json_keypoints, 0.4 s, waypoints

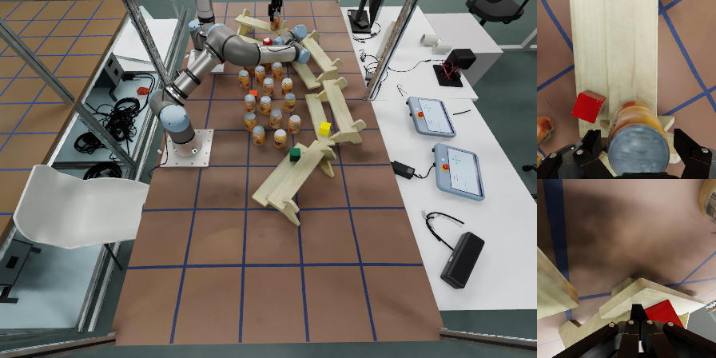R 477 424 61, -43 61 -67, -90 -31 29, 0. L 469 542 190, 0 0 -100, 50 87 -1, 84. Camera 428 -1130 1005, -1 49 -87, 100 0 -1
{"right": {"points": [527.8, 350.4, 140.9, 485.9, 427.0, 58.0, 467.8, 420.9, 63.9]}, "left": {"points": [469.3, 542.2, 310.5, 494.4, 586.8, 190.2, 443.0, 496.8, 190.7]}}

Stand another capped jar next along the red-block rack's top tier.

{"right": {"points": [528.1, 348.9, 138.0, 486.1, 425.1, 54.8, 467.7, 418.9, 60.8]}, "left": {"points": [469.5, 542.4, 373.4, 495.8, 589.0, 253.1, 442.1, 495.0, 253.6]}}
